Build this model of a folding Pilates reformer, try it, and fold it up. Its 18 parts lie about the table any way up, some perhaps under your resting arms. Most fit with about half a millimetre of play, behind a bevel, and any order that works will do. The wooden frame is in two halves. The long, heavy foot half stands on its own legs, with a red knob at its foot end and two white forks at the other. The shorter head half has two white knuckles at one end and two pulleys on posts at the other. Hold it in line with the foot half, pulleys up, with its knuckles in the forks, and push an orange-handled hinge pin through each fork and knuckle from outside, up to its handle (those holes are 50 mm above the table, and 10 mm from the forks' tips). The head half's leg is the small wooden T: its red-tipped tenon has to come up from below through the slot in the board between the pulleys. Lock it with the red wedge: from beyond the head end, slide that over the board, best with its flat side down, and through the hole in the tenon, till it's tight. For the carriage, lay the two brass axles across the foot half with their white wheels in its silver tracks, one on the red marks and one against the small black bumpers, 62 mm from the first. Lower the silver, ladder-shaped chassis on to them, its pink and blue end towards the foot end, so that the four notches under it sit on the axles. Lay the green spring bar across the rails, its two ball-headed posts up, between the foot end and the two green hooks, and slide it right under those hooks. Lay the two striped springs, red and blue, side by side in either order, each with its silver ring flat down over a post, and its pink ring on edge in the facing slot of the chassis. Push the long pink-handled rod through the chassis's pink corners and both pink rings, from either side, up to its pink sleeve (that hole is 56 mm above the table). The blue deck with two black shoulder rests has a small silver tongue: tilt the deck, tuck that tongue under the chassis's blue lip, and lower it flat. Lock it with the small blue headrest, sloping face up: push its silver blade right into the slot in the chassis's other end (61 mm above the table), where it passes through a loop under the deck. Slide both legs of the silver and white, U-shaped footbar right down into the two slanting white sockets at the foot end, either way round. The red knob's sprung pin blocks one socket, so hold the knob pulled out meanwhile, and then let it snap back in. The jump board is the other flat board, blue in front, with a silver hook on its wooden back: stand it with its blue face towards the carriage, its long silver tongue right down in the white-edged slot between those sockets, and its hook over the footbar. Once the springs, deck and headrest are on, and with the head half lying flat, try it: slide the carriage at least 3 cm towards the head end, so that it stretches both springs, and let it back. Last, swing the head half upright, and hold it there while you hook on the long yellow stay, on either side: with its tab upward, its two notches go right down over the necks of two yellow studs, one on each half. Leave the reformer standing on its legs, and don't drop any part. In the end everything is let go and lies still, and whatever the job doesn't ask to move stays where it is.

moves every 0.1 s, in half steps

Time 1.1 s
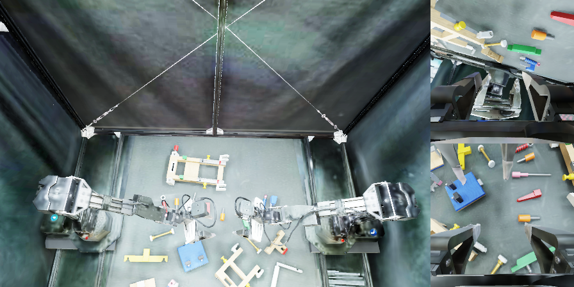C564 R526779304429570501485485402061 L507778300582557495488525596062

L475516491499498513500
L449532483499498524500
L458522483500498520500
L453518479500500520500
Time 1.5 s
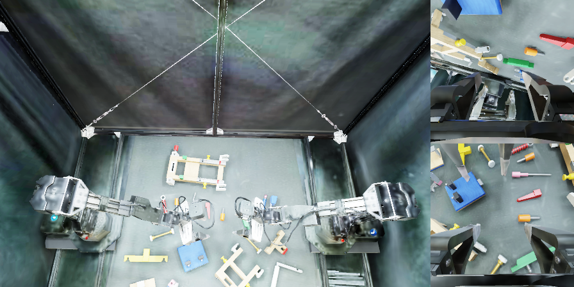C564 R526779304429570501485485402061 L500783299574567497483524595062

L441524477500498525500
L442522479501500524500
L436522479503500525467
L428526484503498528467
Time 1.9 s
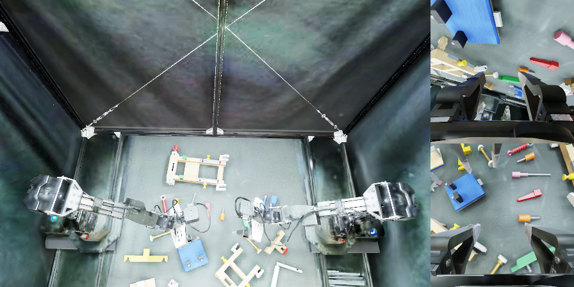C564 R526779304429570501485485402061 L489787297563578498476521595041

L435522483503500525480
L431518484504500524500
L424520489504498527500
L428518490506498525500
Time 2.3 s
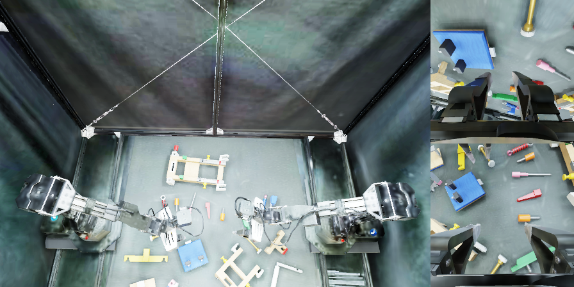C564 R526779304429570501485485402061 L477791296549587501471515595029

L426518494504496527500
L424516494506498528500
L425514496507498527500
L434514496506498523500
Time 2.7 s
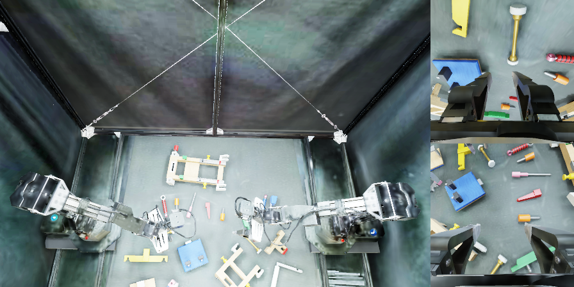C564 R526779304429570501485485402061 L464794295534594505467507594029

L448512499506498517500
L456512499504500516500
L463512500506500514500
L470508499506500511500
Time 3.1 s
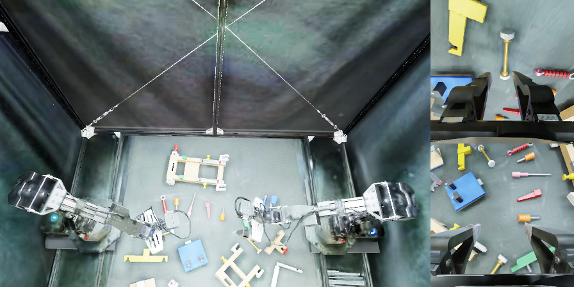C564 R526779303429570501485485402061 L457796296526596508464502593029

L483512497503502506500
L492516500
L497518500
L500518500503502503500
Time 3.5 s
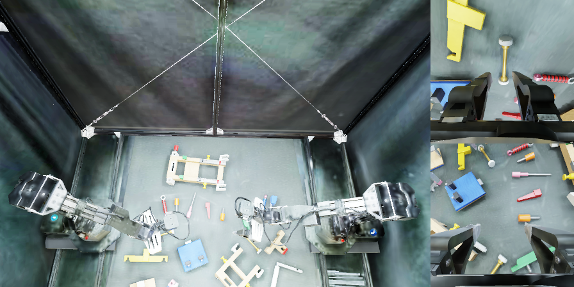C564 R526779303429570501485485402061 L455798295525597508465501593029

L500520500
L501514501
L499510501
L500504500
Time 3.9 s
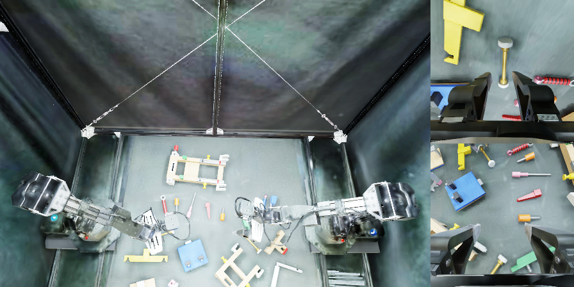C564 R526779303429570501485485402061 L456800296524597509465500594029

hold
L497504500
hold
L501520501
L504538504
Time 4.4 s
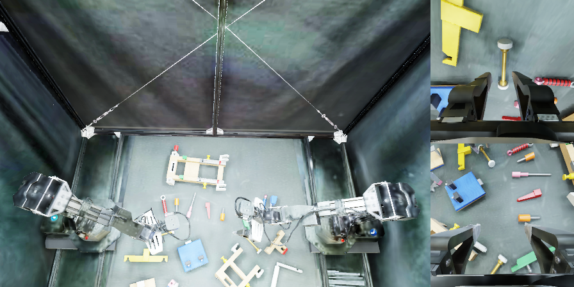C564 R526779303429570501485485402061 L456802296524597509465500594029

L506540503
L507534504
L506522503
L503514503
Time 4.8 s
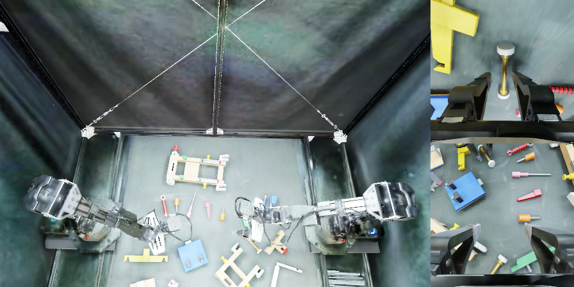C564 R526779303429570501485485402061 L457807296524597509465500594029

L500508503
L500504503
hold
hold
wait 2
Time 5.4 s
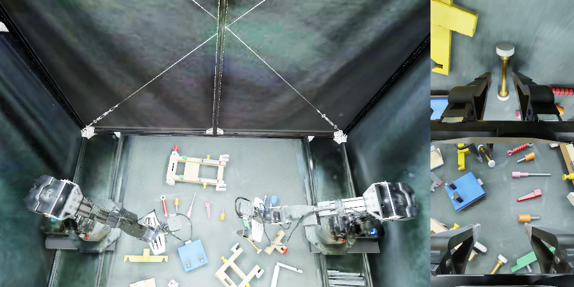C564 R526779303429570501485485402061 L457808296524597509465500594029

L499502501500500503470
L500500500499500501470
L501500499499500501484
hold
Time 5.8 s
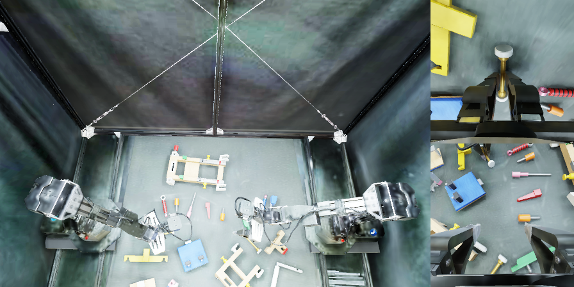C564 R526779303429570501485485402061 L456808296523597509465500594005

hold
L501498499500500500496
L504498499
L501498499
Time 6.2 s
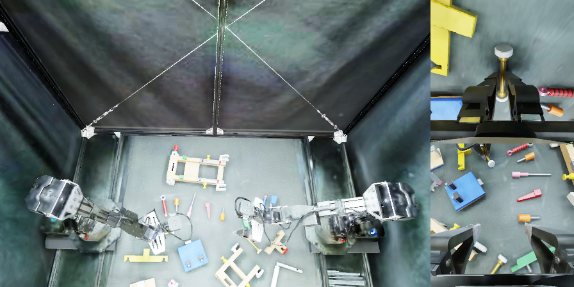C564 R526779303429570501485485402061 L456808296522597509465500594005

L501490499
L501482499
L504468499
L504458499
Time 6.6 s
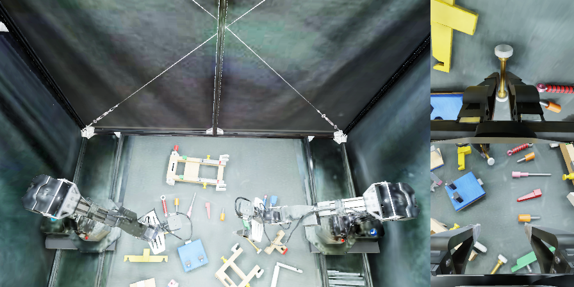C564 R526779303429570501485485402061 L456805297522597509465499594005

L503452497
L501450499
L503466497
L503484497
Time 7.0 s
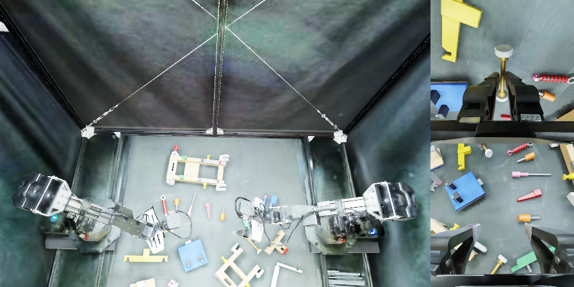C564 R526779303429570501485485402061 L456799297522597509464499593005

L504494499
L504494499
L504494499
L504496499
L503496500
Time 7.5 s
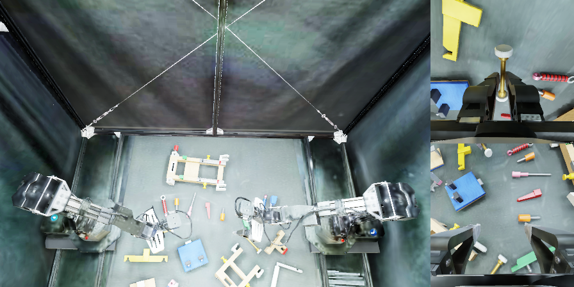C564 R526779303429570501485485402061 L457798297522597509464500593005

L501498499
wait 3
R516492479500496486500 L525494514497486497495
R535490459500490469500 L552490527494472494496
R525484463500492477500 L542494525494476497496
R528474463500492477500 L544494533494474497496
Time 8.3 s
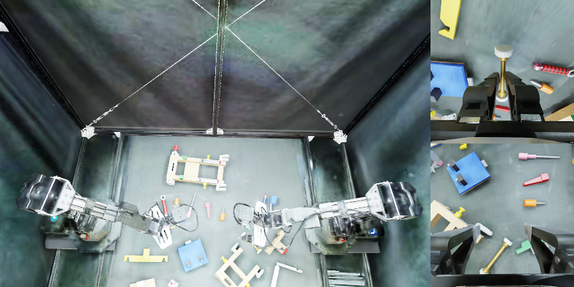C564 R532780298442582498487488402061 L464796300524597509454503589005

R537468460500490475500 L552490538493468493496
R533470465499490479500 L544492535494472494495
R538466465500490477500 L545492542494470494496
R550462465501490473500 L552490547493468493496
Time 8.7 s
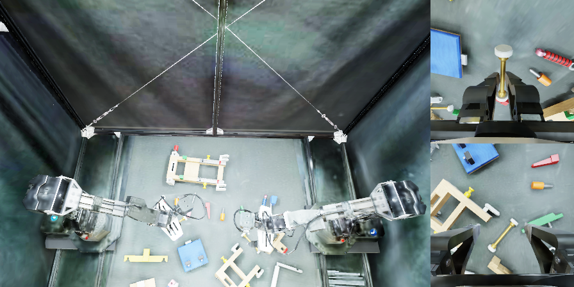C564 R539776292456589496490490401061 L472794306526596510441508580005

R542460466501490479500 L544492544493470496496
R548460469501490476500 L545492551493470493496
R554456472501490476500 L547492555493468493495
R550460476501490479500 L541492552494470494496
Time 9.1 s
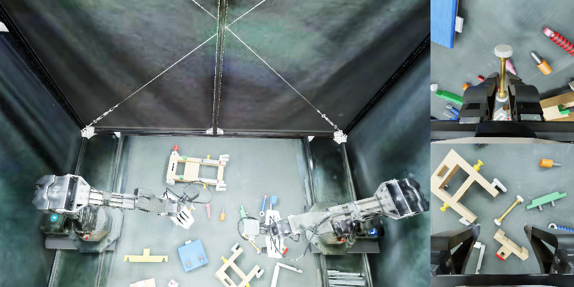C564 R549771287471596495495493400061 L480793315528595511428513568005

R540462480501492484500 L540492559494470494496
R533466484501494487500 L541490564494470492496
R527470487500496489500 L537492562494470492496
R514480492500498494500 L534490565494470492496
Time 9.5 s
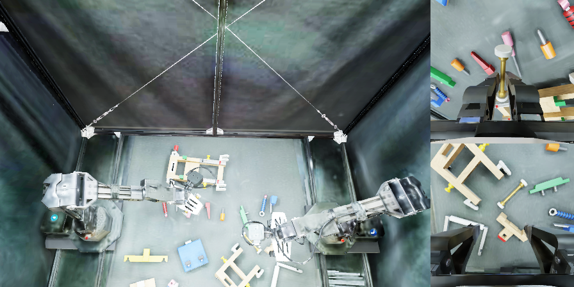C564 R555767285481598495498494400061 L487791325530595513418518555005

R503486494 L537488568494470492496
R497488497 L534490568494470492496
R496490499 L530492572494470492496
R494490497 L528492576494470492496
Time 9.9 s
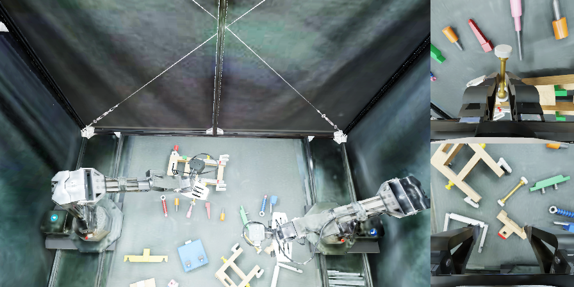C564 R556767285481598495499495400061 L492790337532594516411523540005

R496490499 L525490576496470490496
R496492499 L521492578496470490496
R499496499 L521492581496470490496
L518490581496472490496
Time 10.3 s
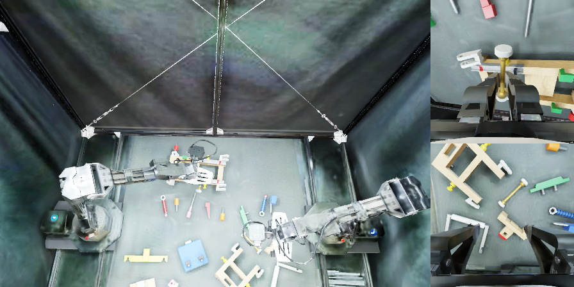C564 R556766285480598495499494400061 L496789350533592519407529523005

L513492555497480492496
L507500544497484494496
L508504540499486493496
L508508540499486493496
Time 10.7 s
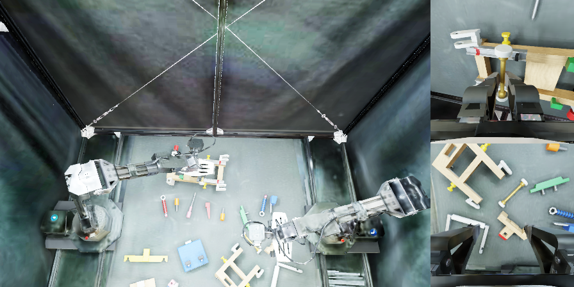C564 R555766285480598495498494400061 L497790357534592521406532514005

L506504540500486494496
L504502530499490496496
L503504517500494497496
L501510510
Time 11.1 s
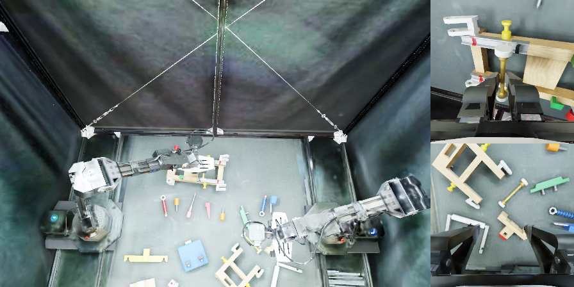C564 R555766285480598495498494400061 L498792361534591522406533510005

L503512506
L500512506
L499514504
L496512504
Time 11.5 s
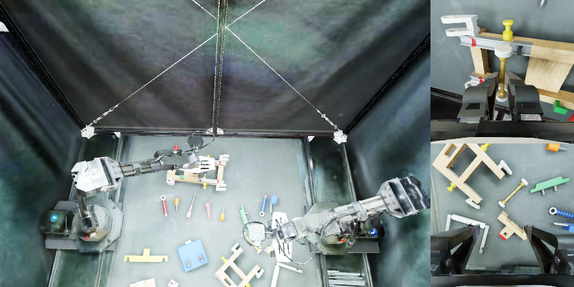C564 R556766285480598495499494400061 L499794362535591522406534510005

L494510503
L493506501
L493502501
L493502504
L492504503
L493502501
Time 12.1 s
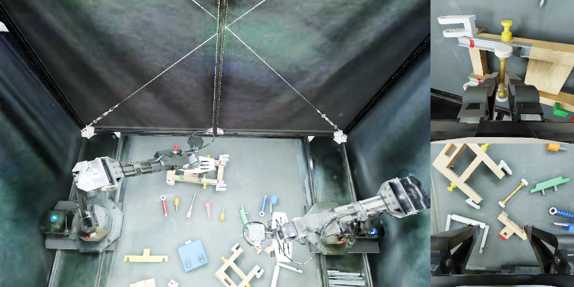C564 R556766285480598495499494400061 L498795362535591522406534509005

L494500500
L496498501
L500496503
L501496501
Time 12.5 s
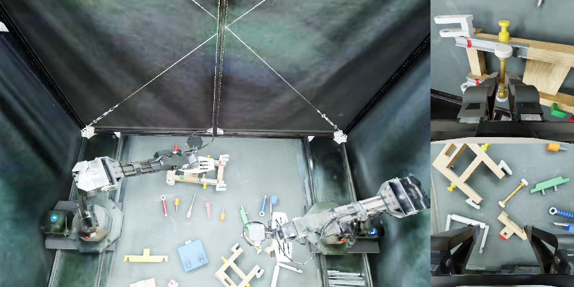C564 R556766285480598495499494400061 L498795362535591522406533509005

L501494501
L500496500
L500496500
L501496501
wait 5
L503498503499498499496
L503496503
L503496506
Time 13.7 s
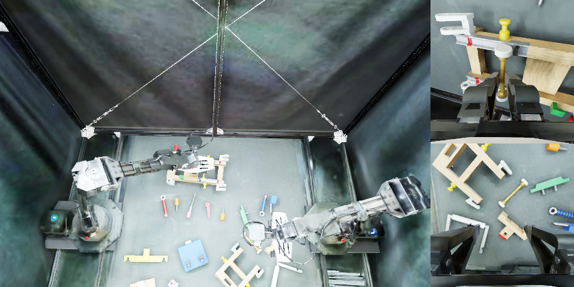C564 R556766285480598495499494400061 L498795363535591522406534508005

L504496504
L504496504
L506498503
L503502503
L503504503
L504508501
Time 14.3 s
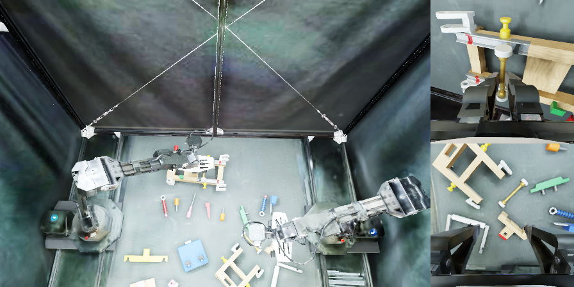C564 R556766285480598495499494400061 L498795363535591522406534507005

L503510500
L501514501
L501514499
L500516500
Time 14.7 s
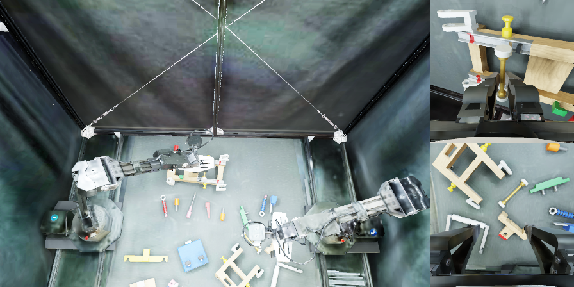C564 R555766285480598494499494400061 L498795363536590523407535507005

L497518500
L497520497
L499520499
L497522497
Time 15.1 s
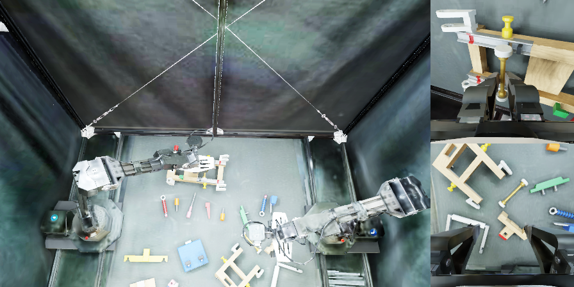C564 R555766285480598494499494400061 L499796363536590523407536507005

L494520497
L496520499
L496522499
L496522499
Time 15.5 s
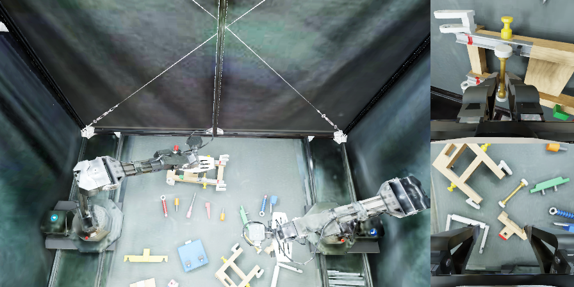C564 R555766285480598494499494400061 L499797363536590523407536507005

L496518499
L496518499
L496516499
L496516499
L497514497
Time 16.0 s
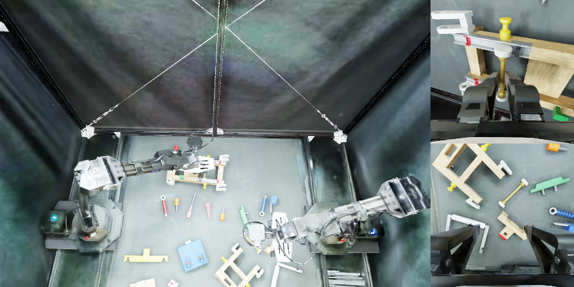C564 R555766285480598494499494400061 L499797363536591522407535507005

L496512499
L497508497
L497508497
L500500500500500500496
L500500500
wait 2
L500500500500500500517
L500500500500500500517
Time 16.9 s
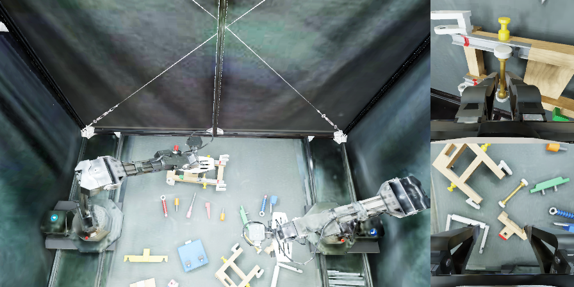C564 R555766285480598494499494400061 L498798363536591522407535507014

L500498500500500500512
L501496501
hold
L501496501
L501496501
hold
hold
L501496501
hold
L501496501
hold
L501496501
L501496501
hold
hold
L501496501
L503496500
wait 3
R490516501499514496500 L497486497
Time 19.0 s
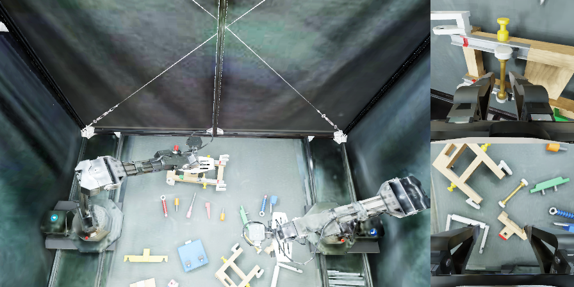C564 R555766285481598495497494400061 L498798363536591522407535507020

R482534504497530492500 L493476493
R475546506496538490500 L484458484
R473550510497542489500 L477446475500502500500
R477544511499538490468 L473450453497506503500
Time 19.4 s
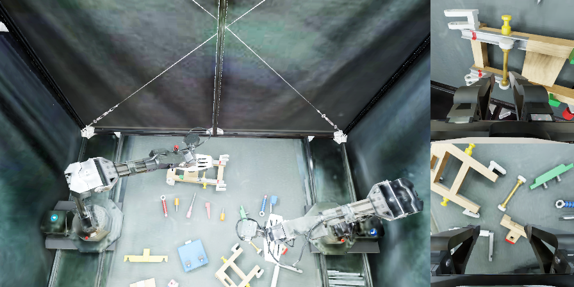C564 R552774285487599496476493403055 L496789362537590523407536507020

R480538511499532493468 L476458434496510507500
R482534510497530494481 L477464421496514507500
R489522508499520496500 L483482443497510506500
R489522508500520497500 L482486442496510507500
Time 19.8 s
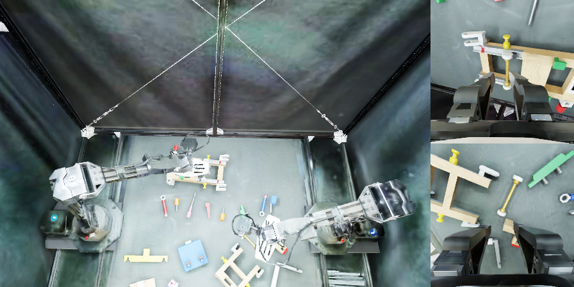C564 R550779285490599497461494408030 L493781352536591520407535512020

R487526510499524496500 L476490434496512510500
R486532511500526494500 L473484419496516510500
R492522511501520496500 L480494438496512507500
R490522510500520497500 L476492439496512507500
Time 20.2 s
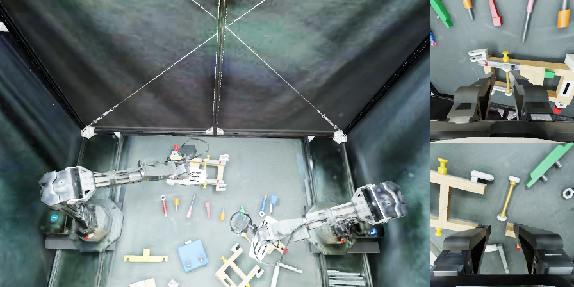C564 R548784286493600498449495414030 L490777342535592516407533518020

R490526510500524494500 L468492434496514510500
R487532513500528494500 L463486421494516511500
R492524511500520497500 L473496439496512510500
R493526513500518497500 L469498443496512510500
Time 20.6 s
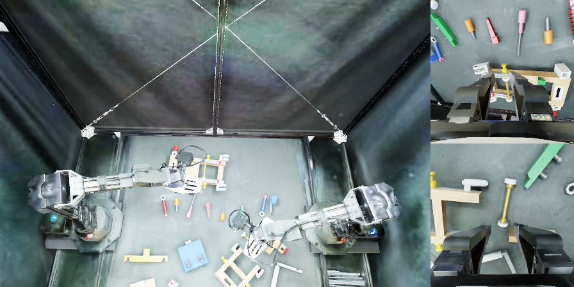C564 R546789287496600499439497421030 L486772332533594511408530524020

R493532513500522497500 L462496439496514510500
R494540514500526494500 L455492426497518511500
R497530511501520496500 L465500445499514510500
R500524508501510499500 L462502448497514511500
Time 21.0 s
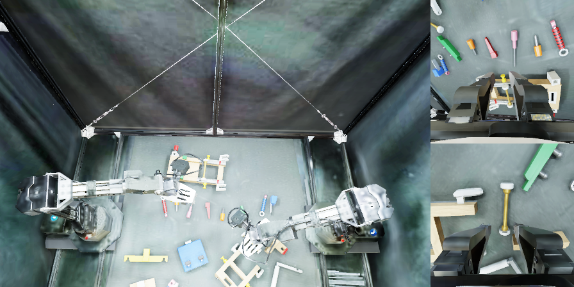C564 R545795288499600500430499429030 L480769322531595508409528531020

R501526507 L452500446497514511500
R504530507501504499500 L443498435496516513500
R508524508 L458504449497514511500
R508514508 L460506458497512511500
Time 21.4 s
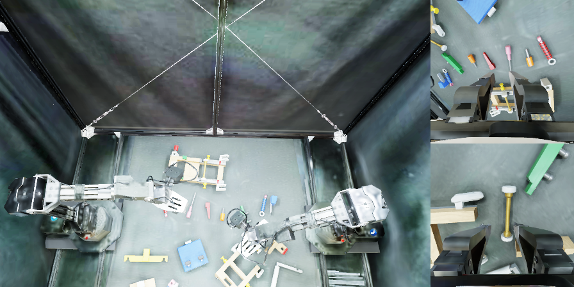C564 R544798288498600500429498430030 L473765313529596504411526537020

R508508508 L459508462499512513500
R511506508 L459508462497512511500
R510504507 L463510466499510510500
R511504508 L470512473499508510500
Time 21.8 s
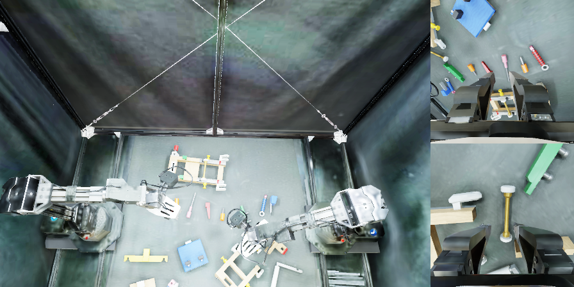C564 R545799288499600500429499430030 L467763308527596502412524542020

R507502507 L476514479499508510500
R504500504 L479518482499506510500
L480518483500506508500
R499496501 L482518484500506508500
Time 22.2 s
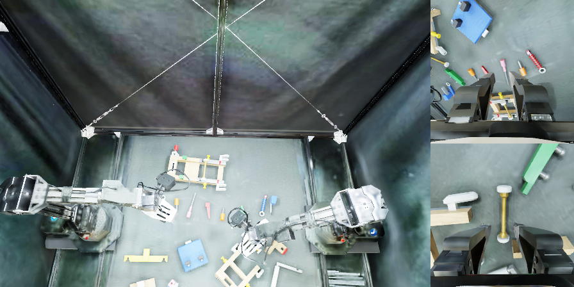C564 R545799289500600500428500430030 L464763305526597500414523545020

L480516486500504508500
L480516486501504510500
L486518489500504508500
L493520493500502508500
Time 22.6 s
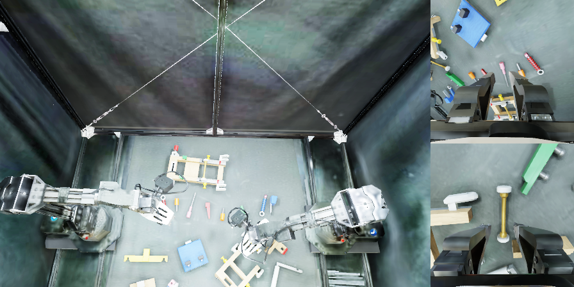C564 R545799289499600500428500430030 L462762304525597500414523547020

L494520497500500508500
L494520497500500508500
L496520496500500508500
L496520496500500508500
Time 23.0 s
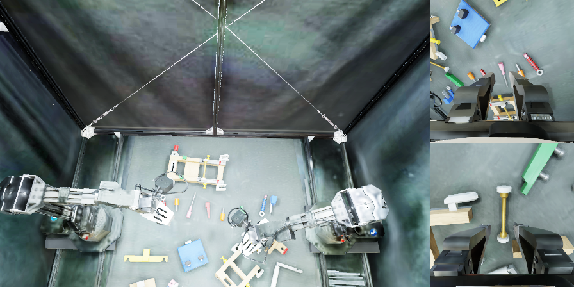C564 R545799289499600500428500430030 L462763303524597500414521547020

L497516497
L497512497
L499506499
hold
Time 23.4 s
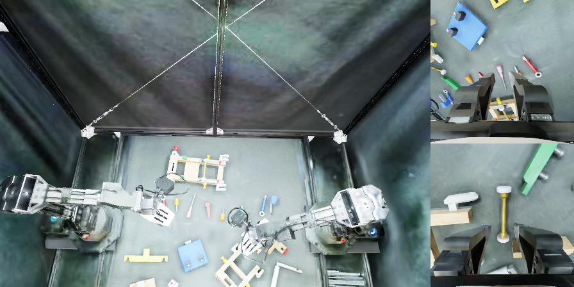C564 R545799289499600500428500430030 L462764303522598500414520547020

hold
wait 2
R500518500
R499538501
R503546503
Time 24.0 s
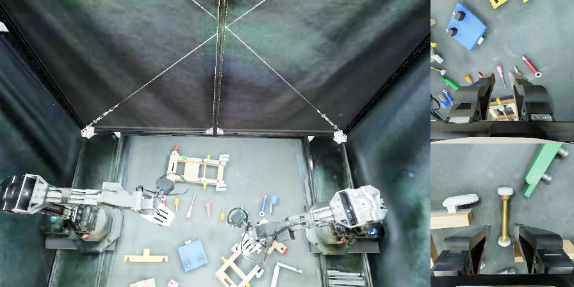C564 R545802289498600500428498431030 L462764303522598500414519547020

R506544503
R504532501
R503524503
R504516501
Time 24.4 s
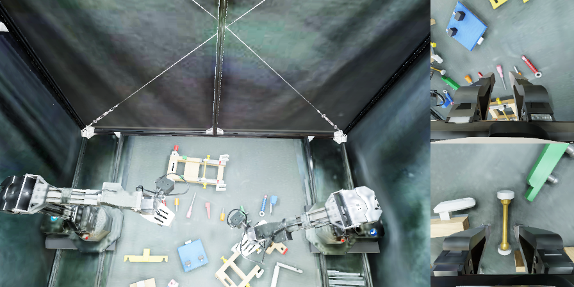C564 R545806289498600500428498431030 L462764303522598500414519547020

R506512500
R506510500
R506508500
R506508500
R504508501
R504506501500500497470
